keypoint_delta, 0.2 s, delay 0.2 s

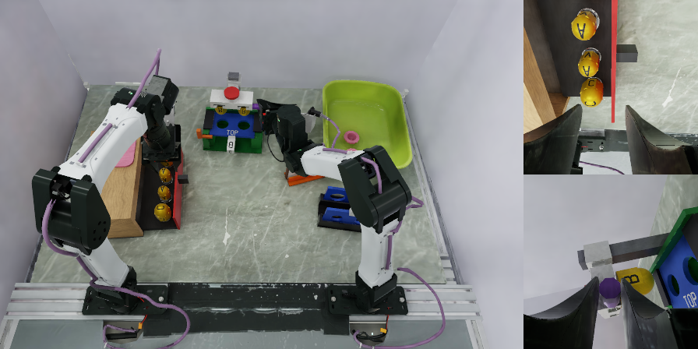R 30 765 686, -20 21 96, 0 98 -22, 21. L -219 780 480, -2 98 19, 100 0 8, 44. Camera 946, 3 86 51, 100 -4 0

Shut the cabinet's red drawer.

R501499498500478506500524495 L548511502503498513494498512
